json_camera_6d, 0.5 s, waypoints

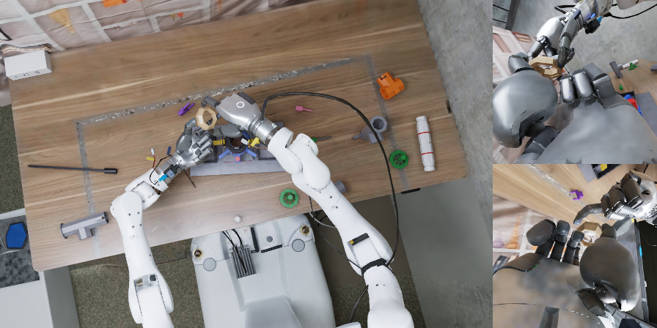R -98 -128 1168, -55 7 84, 25 97 8, 59, tips -58 -125 241, -56 -200 240, -11 -127 172, 11 -127 167, 23 -134 139. L -109 -115 1162, 56 -34 -76, 74 -22 64, 72, tips -83 124 219, -83 212 220, -32 148 127, -13 151 125, 2 166 111. Camera 1384, 0 -16 -99
{"right": {"position": [-0.098, -0.128, 1.168], "rotation": [0.801, -0.251, 0.544, 0.248, 0.965, 0.081], "gripper": 0.059, "thumb": [-0.058, -0.125, 0.241], "index": [-0.056, -0.200, 0.240], "middle": [-0.011, -0.127, 0.172], "ring": [0.011, -0.127, 0.167], "little": [0.023, -0.134, 0.139]}, "left": {"position": [-0.109, -0.115, 1.162], "rotation": [0.382, 0.915, -0.132, 0.737, -0.216, 0.641], "gripper": 0.072, "thumb": [-0.083, 0.124, 0.219], "index": [-0.083, 0.212, 0.220], "middle": [-0.032, 0.148, 0.127], "ring": [-0.013, 0.151, 0.125], "little": [0.002, 0.166, 0.111]}}

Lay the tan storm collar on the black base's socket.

{"right": {"position": [-0.098, -0.128, 1.168], "rotation": [0.801, -0.249, 0.544, 0.247, 0.966, 0.079], "gripper": 0.017, "thumb": [-0.058, -0.125, 0.241], "index": [-0.056, -0.200, 0.240], "middle": [-0.011, -0.127, 0.172], "ring": [0.011, -0.127, 0.167], "little": [0.023, -0.134, 0.139]}, "left": {"position": [-0.120, -0.110, 1.174], "rotation": [0.391, 0.912, -0.126, 0.728, -0.223, 0.648], "gripper": 0.079, "thumb": [-0.084, 0.122, 0.219], "index": [-0.084, 0.215, 0.219], "middle": [-0.032, 0.148, 0.127], "ring": [-0.013, 0.151, 0.125], "little": [0.002, 0.166, 0.111]}}
